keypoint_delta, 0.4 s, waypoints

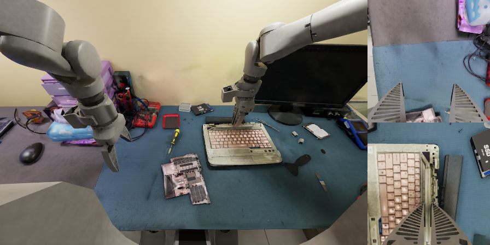R 244 522 496, 0 100 0, -3 0 100, 13. L -221 455 289, 0 100 0, 8 0 100, 114. Base. Head 0 44. Camera 571, 0 72 70, 100 1 0

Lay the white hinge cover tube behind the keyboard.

R501503501500500488500500511 L500500500500500504500500495 B500500500
